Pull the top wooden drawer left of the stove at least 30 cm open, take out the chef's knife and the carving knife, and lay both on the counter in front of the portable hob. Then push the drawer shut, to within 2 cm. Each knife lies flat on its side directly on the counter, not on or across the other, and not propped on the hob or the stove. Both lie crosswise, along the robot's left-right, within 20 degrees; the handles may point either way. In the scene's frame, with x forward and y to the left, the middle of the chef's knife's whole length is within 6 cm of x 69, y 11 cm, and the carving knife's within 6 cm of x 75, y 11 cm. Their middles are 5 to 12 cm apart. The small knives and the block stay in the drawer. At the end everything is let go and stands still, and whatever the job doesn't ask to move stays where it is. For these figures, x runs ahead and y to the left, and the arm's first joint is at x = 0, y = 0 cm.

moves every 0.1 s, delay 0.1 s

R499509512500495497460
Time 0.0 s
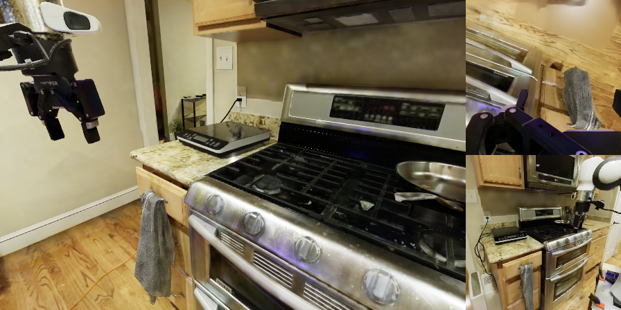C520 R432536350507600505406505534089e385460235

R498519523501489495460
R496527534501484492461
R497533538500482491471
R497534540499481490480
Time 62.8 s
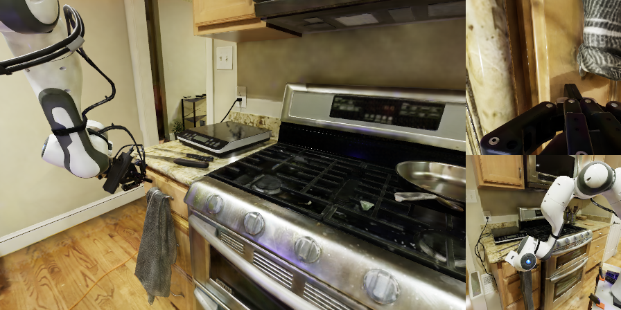C520 R425605453560558556458582461000e407475349

R505498502
R505498502
R505498502
R505498502
R505498502
R505498502
R505498502
R505498502
R505498502
R496489494
R487480485
R476464476500501499540
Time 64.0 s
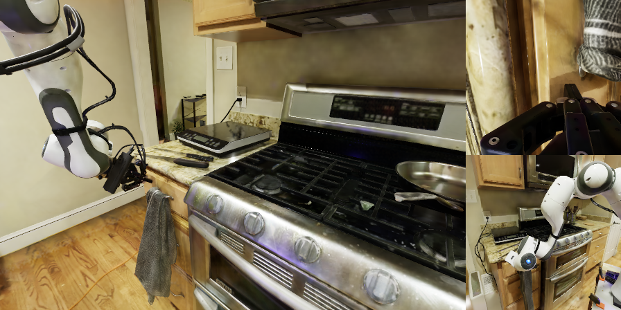C520 R424605453560558556458582460000e407474348

R466448467500501499540
R459434457500501499540
R469446459500501499540
R470443454500502498540
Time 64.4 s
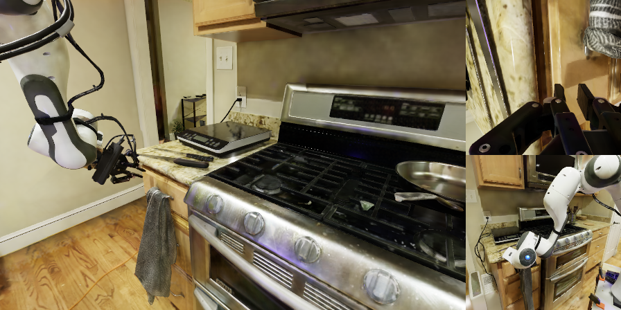C520 R416594451558558557458582461026e405468343

R471444451499502498540
R468440449498503498540
R475453456499502498540
R485469463499502497532
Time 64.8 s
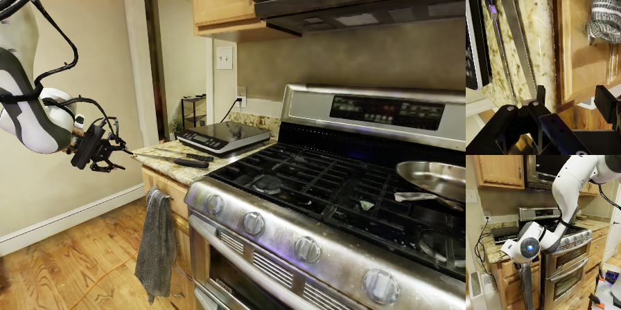C520 R408579445558558557457581461061e402458332

R495486469499502497523
R500497474498503498514
R499500477498503498505
R499499479499503499500
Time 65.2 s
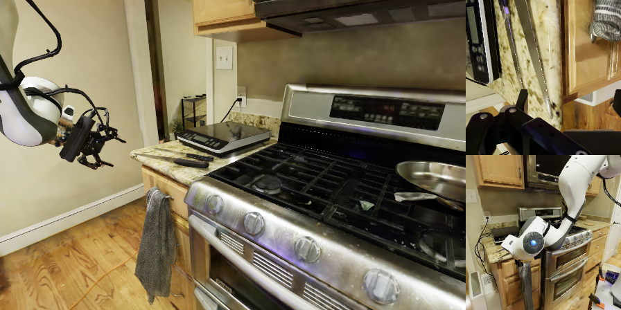C520 R406573441559557557458582461089e401454326

R497497483
R497495488
R498495493
R499497497
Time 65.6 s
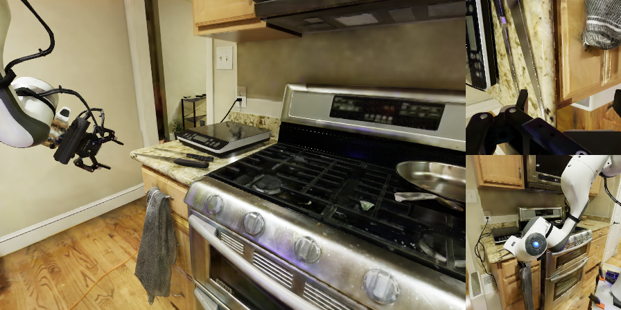C520 R405573437560557555458582460089e400453325

hold
R500501502
R500502502
R500502502
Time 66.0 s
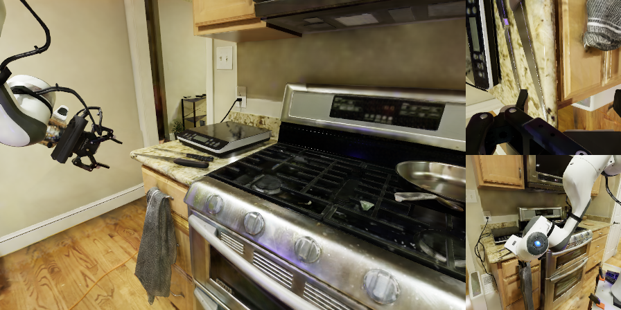C520 R405572436560557556459582461089e400452323

R500502502
R500502502
R500502502
R500502502
R500502502
R500502502
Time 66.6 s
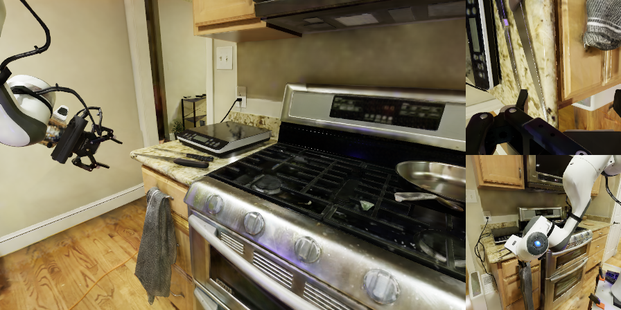C520 R405572436560557556458582461089e400452323

R500502502
R500502502
R500502502
R500501503
R500501503
R500500503
R500500502
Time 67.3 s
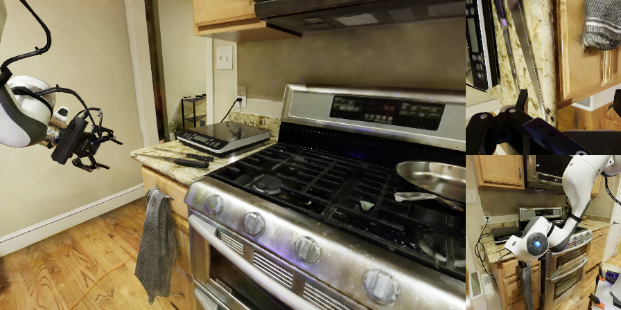C520 R405573436560557555458582461089e400452324

hold
hold
hold
hold
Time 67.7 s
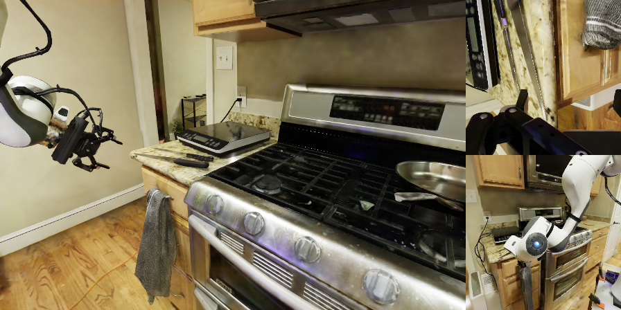C520 R405573436560557555458582461089e400453324

done
